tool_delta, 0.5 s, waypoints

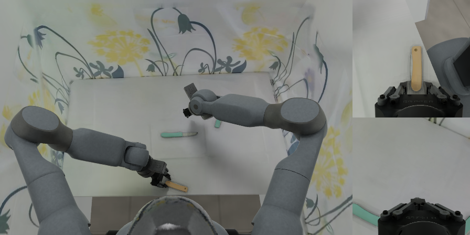R 81 1166 557, -10 94 33, 88 -7 48, 0. L -13 1224 245, 40 91 -13, -30 0 -95, 32. Camera 1237, 2 91 41, 100 -2 0

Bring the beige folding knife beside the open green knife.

R500500500500500500500 L502499502500500500499
